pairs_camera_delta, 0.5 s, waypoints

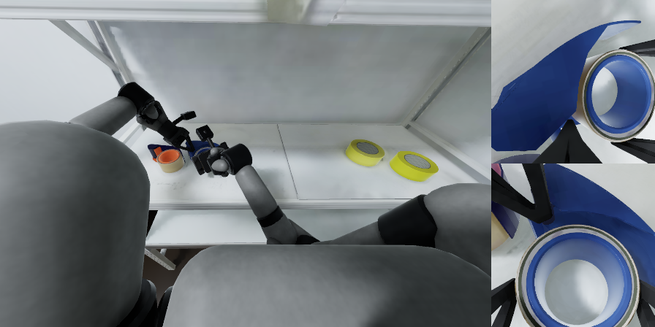R -145 -22 594, -52 -4 85, 77 -45 45, 89. L -210 -56 603, 52 55 65, 66 23 -72, 0. Base. Camera 445, 1 -71 -70

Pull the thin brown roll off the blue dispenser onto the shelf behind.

R: position x=-2 y=+0 z=+3 rotation rx=+0.0 ry=-0.1 rz=+0.1 grip=-16 | L: position x=+0 y=+1 z=+2 | base forward=+0 left=+0 turn_left=+0.0
